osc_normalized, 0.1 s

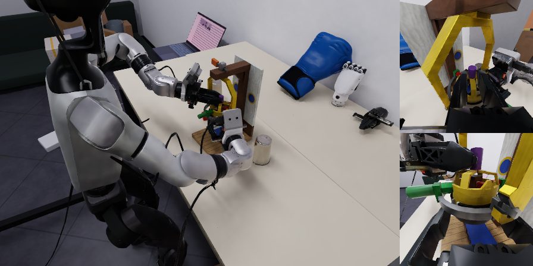R 347 -23 100, 23 97 -1, 97 -23 1, 74. L 345 -8 167, 74 -67 -11, -67 -74 0, 17. Camera -11 -546 585, 36 67 -65, 88 -48 -1

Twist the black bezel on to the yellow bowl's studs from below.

[0.001, 0.001, -0.006, 0.000, 0.000, 0.000, 0.21, 0.000, 0.000, 0.000, 0.000, 0.000, 0.000, 0.26]
